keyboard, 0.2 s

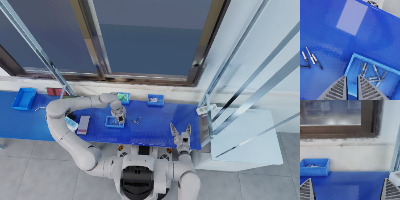R 234 1219 438, 3 39 92, 100 2 -4, 119. L -204 1325 515, 1 100 1, -93 1 -36, 17. Camera 1415, 1 89 46, 100 -1 0

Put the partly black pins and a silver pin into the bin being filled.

L> d42 f6 w14 q12 z2
